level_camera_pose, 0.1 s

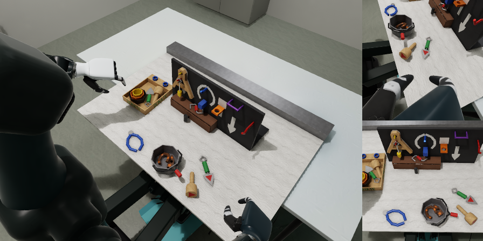R 156 727 279, -24 69 68, 89 -13 44, 26, tips -6 68 200, 0 112 197, -12 80 139, -35 88 135, -57 99 133. L -265 717 762, 25 96 10, 94 -26 22, 66, tips -18 63 175, -8 179 172, 5 111 123, 28 117 119, 51 127 115. Camera 942, 0 77 63, 100 0 0
R539682320476569568589487544026t500500500i500500500m500500500r500500500l500500500 L434679440525596510594474522066t500500500i500500500m500500500r500500500l500500500

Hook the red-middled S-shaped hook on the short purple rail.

Ri500501500 L443683438523596513596475515072t500501500
